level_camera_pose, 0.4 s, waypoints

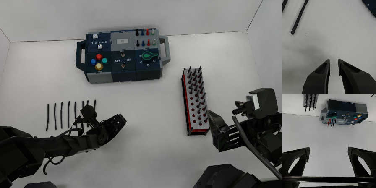R 188 545 218, -30 57 77, -95 -6 -32, 71. L -116 874 289, 19 83 52, 76 -46 45, 14. Camera 931, -2 90 43, 100 2 0
R547636304470557577405494468071 L471718322519583552576454545014

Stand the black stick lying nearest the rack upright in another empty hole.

R547636304470557577406494468071 L453719326496573569596485522015
